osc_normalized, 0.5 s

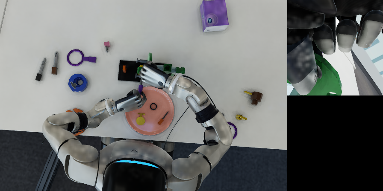R 326 -6 130, 72 14 -68, 8 -99 -11, 9, tips -8 -87 121, -11 -108 121, -1 -82 78, 13 -84 73, 29 -88 66. L 247 22 32, 60 -37 -71, -4 -90 43, 15, tips 22 78 130, 19 104 130, 20 80 83, 32 82 74, 44 86 63. Camera 132 -11 899, 12 2 -99, 13 -99 0

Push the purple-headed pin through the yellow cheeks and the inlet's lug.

[0.000, 0.005, 0.002, 0.000, 0.000, 0.000, 1.00, 0.000, 0.000, 0.000, 0.000, 0.000, 0.000, 0.000, 0.000, 0.000, 0.000, 0.000, 0.000, 0.000, 0.000, 0.000, 0.000, 0.000, 0.000, 0.000, 0.000, 0.000, 1.00, 0.000, 0.000, 0.000, 0.000, 0.000, 0.000, 0.000, 0.000, 0.000, 0.000, 0.000, 0.000, 0.000, 0.000, 0.000]
